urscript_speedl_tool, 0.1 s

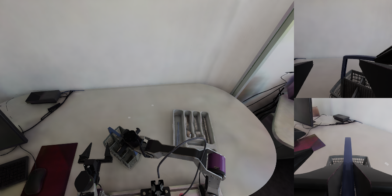R -161 691 319, -69 50 52, 60 0 80, 16. L -269 683 271, -3 -3 100, 100 2 3, 87. Camera 906, -1 75 66, 100 2 0

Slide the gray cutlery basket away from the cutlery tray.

speedl(in_tool([-0.003, -0.002, 0.003, 0.00, 0.00, 0.00]), a=5) # right
rq_move(139) # right
speedl(in_tool([0.000, 0.000, 0.000, 0.00, 0.00, 0.00]), a=5) # left
rq_move(0) # left
